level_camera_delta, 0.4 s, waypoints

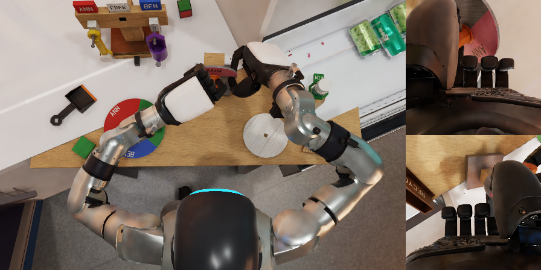R 67 767 284, -82 58 5, 3 -4 100, 4, tips -61 91 179, -67 112 183, -56 85 122, -74 95 116, -93 101 109. L 24 758 261, 61 58 54, -72 69 7, 23, tips -24 -74 195, -26 -118 199, -29 -83 134, -49 -87 131, -70 -93 128. Camera 878, 0 98 18, 100 0 0

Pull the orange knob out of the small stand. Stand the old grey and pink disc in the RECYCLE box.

R500500500500501501496 L498500453500501500486t500501500i500499500
